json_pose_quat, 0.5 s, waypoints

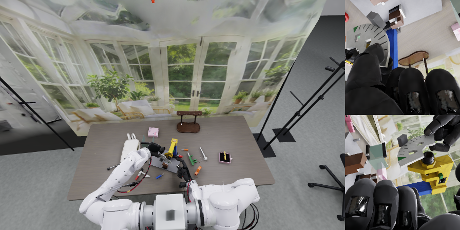R 339 -43 186, 44 73 52, -80 6 59, 73, tips -46 -106 209, -32 -196 207, -10 -118 108, 4 -116 106, 15 -113 97. L 401 54 240, -19 -44 -88, 93 -36 -2, 2, tips -3 151 192, 1 147 175, -8 128 111, 4 125 96, 20 119 86. Camera -103 -8 1268, 65 -3 -76, -5 -100 -1
{"right": {"position": [0.339, -0.043, 0.186], "rotation": [0.543, -0.064, 0.488, 0.681], "gripper": 0.073, "thumb": [-0.046, -0.106, 0.209], "index": [-0.032, -0.196, 0.207], "middle": [-0.010, -0.118, 0.108], "ring": [0.004, -0.116, 0.106], "little": [0.015, -0.113, 0.097]}, "left": {"position": [0.401, 0.054, 0.240], "rotation": [0.133, 0.797, 0.550, -0.210], "gripper": 0.002, "thumb": [-0.003, 0.151, 0.192], "index": [0.001, 0.147, 0.175], "middle": [-0.008, 0.128, 0.111], "ring": [0.004, 0.125, 0.096], "little": [0.020, 0.119, 0.086]}}

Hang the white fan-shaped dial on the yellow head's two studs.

{"right": {"position": [0.339, -0.043, 0.185], "gripper": 0.075, "ring": [0.004, -0.116, 0.107], "little": [0.015, -0.113, 0.096]}, "left": {"position": [0.408, 0.052, 0.235], "rotation": [0.131, 0.797, 0.550, -0.210], "gripper": 0.000, "index": [0.001, 0.148, 0.175]}}
